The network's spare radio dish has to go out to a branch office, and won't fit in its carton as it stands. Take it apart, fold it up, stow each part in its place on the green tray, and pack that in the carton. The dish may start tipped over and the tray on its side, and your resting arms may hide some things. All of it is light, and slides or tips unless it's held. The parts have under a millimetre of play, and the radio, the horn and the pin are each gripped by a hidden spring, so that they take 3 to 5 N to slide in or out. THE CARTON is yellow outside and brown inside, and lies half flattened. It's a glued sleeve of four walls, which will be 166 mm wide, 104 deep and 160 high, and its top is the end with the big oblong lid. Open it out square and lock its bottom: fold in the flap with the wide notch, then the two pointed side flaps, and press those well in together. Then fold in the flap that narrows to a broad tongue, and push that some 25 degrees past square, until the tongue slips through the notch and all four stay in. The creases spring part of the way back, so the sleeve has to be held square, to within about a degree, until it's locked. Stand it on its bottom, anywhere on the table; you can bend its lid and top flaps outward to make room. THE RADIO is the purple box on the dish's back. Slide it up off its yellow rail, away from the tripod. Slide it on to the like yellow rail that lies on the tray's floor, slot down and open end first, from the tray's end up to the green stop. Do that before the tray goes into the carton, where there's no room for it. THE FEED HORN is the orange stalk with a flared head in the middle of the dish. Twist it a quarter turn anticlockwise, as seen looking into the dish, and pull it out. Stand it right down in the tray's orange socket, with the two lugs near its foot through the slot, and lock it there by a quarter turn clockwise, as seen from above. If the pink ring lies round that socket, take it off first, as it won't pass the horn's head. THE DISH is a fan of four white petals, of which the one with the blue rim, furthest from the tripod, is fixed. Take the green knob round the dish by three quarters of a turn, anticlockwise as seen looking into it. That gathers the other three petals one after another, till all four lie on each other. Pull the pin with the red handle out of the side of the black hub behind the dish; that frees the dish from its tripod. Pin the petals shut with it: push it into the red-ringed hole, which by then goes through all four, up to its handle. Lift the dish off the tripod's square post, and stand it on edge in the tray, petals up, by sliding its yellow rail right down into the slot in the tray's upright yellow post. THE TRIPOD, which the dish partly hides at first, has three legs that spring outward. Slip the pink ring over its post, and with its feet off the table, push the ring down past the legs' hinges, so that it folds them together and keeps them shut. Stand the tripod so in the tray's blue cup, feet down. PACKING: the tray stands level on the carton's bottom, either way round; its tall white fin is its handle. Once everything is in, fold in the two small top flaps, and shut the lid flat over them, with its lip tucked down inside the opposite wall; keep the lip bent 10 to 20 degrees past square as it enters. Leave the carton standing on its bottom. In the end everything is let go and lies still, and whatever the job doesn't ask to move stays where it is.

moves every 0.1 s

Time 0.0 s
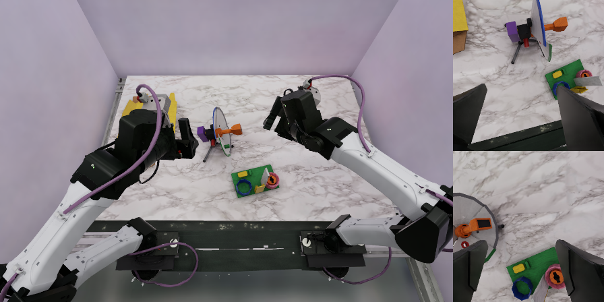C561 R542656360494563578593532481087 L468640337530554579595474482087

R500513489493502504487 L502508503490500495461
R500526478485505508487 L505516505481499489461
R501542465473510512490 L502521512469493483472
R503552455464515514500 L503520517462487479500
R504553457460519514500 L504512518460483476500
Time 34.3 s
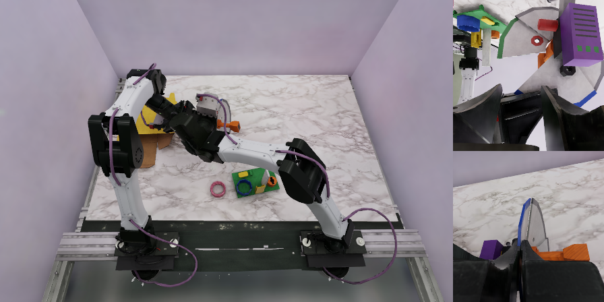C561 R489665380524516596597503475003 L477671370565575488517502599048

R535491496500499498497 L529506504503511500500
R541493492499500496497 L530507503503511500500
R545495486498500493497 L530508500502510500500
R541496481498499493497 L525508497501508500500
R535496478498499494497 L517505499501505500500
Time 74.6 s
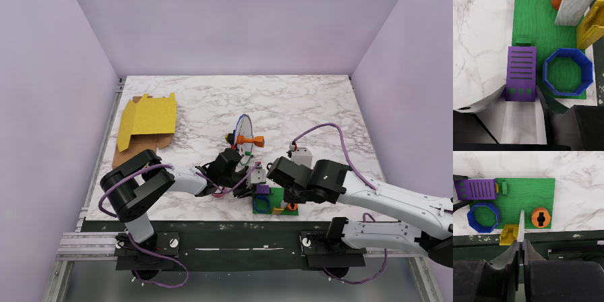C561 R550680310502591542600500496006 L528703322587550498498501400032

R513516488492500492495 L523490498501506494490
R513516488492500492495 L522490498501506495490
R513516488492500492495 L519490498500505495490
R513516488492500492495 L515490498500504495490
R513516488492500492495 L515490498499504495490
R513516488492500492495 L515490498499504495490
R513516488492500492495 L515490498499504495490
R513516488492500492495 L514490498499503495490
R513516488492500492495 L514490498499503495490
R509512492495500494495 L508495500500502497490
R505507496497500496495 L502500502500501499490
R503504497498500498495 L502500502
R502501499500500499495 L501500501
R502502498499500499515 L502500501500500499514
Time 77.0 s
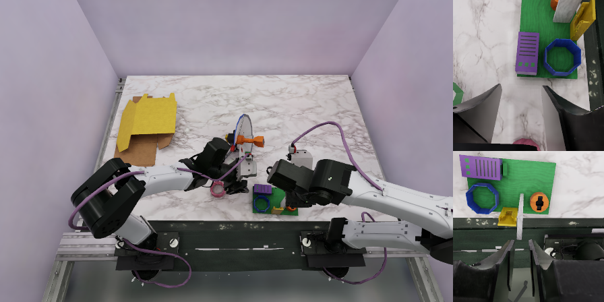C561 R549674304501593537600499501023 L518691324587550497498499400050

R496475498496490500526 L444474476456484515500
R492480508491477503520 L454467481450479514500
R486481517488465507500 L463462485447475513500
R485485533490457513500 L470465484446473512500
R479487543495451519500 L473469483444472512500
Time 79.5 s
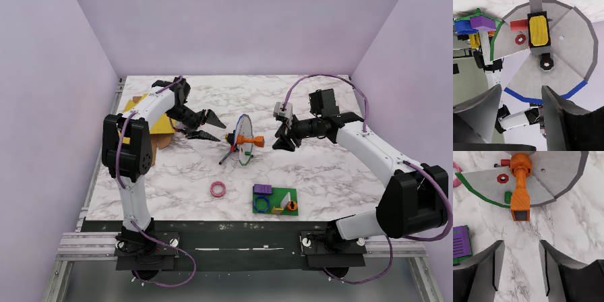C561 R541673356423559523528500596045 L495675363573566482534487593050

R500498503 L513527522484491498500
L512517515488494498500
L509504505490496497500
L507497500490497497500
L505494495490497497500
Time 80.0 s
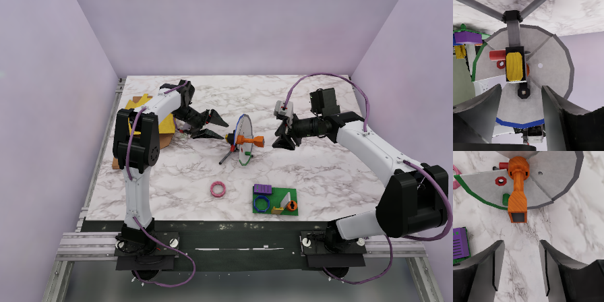C561 R541672357422558523528499596045 L498683370574565483530490595050

L504494494489497498500
L504494493489497498500
L504494492489498498500
L503495493491498498500
L502497493492499499500
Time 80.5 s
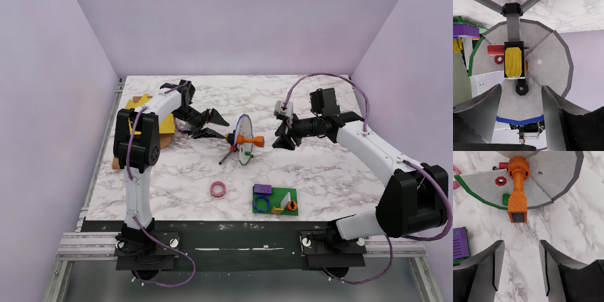C561 R541672357422558523528499596045 L499681370576563482528494596050

L500499494494499500500
L500500496496500500500
L499501498
hold
hold
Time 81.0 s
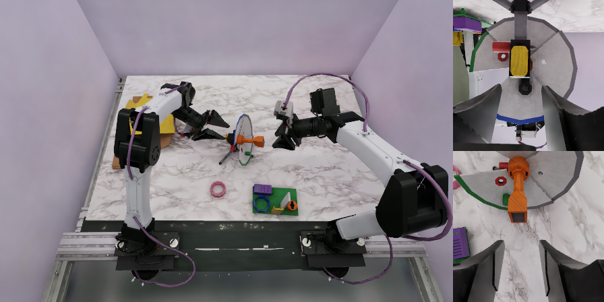C561 R541672357422558523528499596045 L499681368576561479527500596050

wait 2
R496501498 L505504499502499500500
R492502496 L510508497503499500500
R487506497500499499500 L517514495
R485509499 L520516493
R488510501 L516509497503498500500
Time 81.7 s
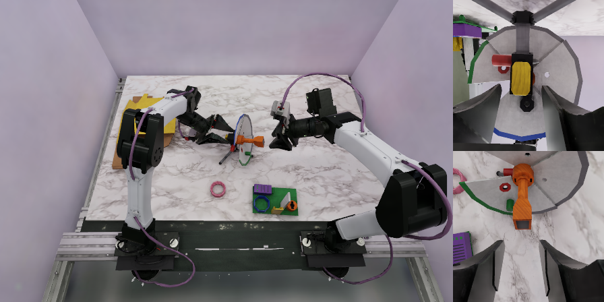C561 R538672356421558522527500596045 L503686366576562478528500596050

R489514503 L511505500503498500500
R490515504 L506503502503497500500
R489516503 L504501501503498500500
R491516502 L504502499
R494514501 L504500498
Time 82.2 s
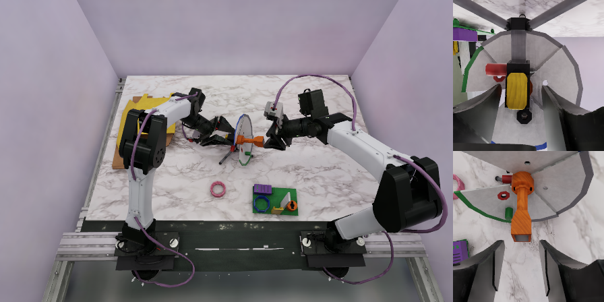C561 R534675358421558521527500596045 L506688366576561479527499596050

R495513501 L502500499
R494513501
R493515500
R494515500 L499500498
R497513499 L499500498
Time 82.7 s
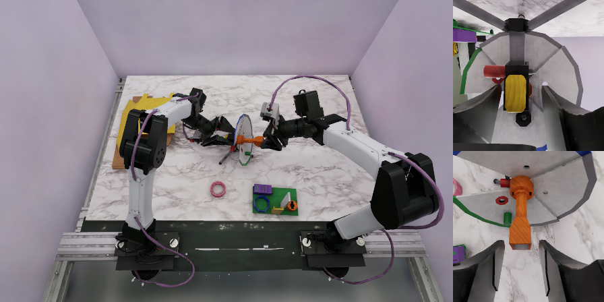C561 R531677358421558522527500596045 L507688366576561479527499596050

R499510499 L499499498
R500509498 L499496500
R500509498 L500494501
R500509497 L500494501
R500507497 L499497500
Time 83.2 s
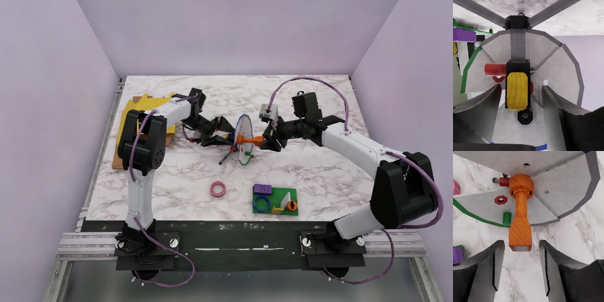C561 R531678358422559522527500596045 L507687366577561481526497596050

R500504499 L499501500
L499504499
L499504499
L499503499
L500503499
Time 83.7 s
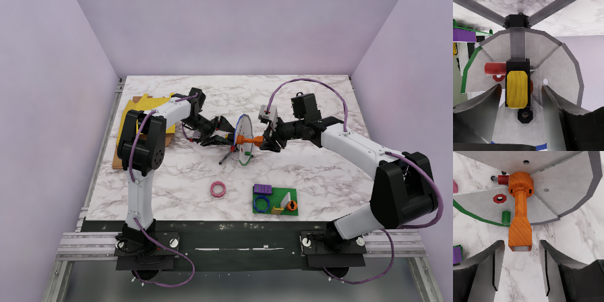C561 R531679358423559523528499596045 L507687366576562481526497596050

L500502499
L500502499
L500502499
L500502499
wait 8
R500500499500500500460 L500501500499500500460
R500500499499500500460 L500501500499500500460
R500499499500500500466 L500501501499500500461
R500499499499500500477 L500501501500500500475
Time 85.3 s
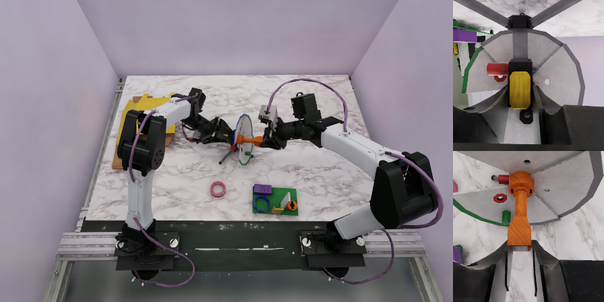C561 R531679358423559523528499596024 L506687366576562481526497596026

R500499499499500500477 L500501501500500500474
R500499499500500500477 L500501502500500500474
hold
hold
hold
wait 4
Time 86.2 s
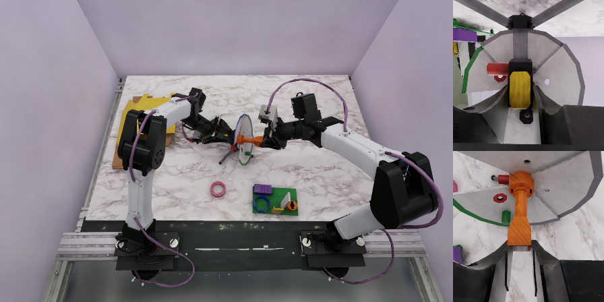C561 R531679358423559523528499596024 L507687366576562480526498596026

R501497507513497497490
R501494514527493493490
R501492515540490490490
R500489517548487488490
R499487516551487487490
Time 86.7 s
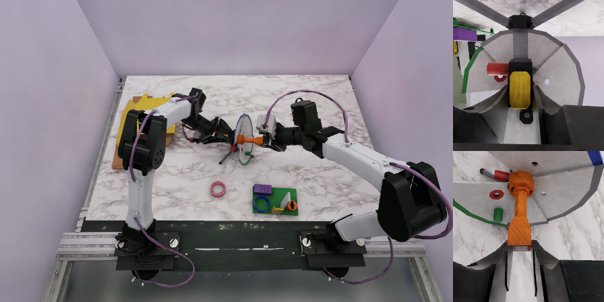C561 R531679358425558533518470594024 L507687366576562480526499596026

R498485516552486487490
R498486512550486488490
R498487509548486488490
R498490506545486489490
R498492503544486489490
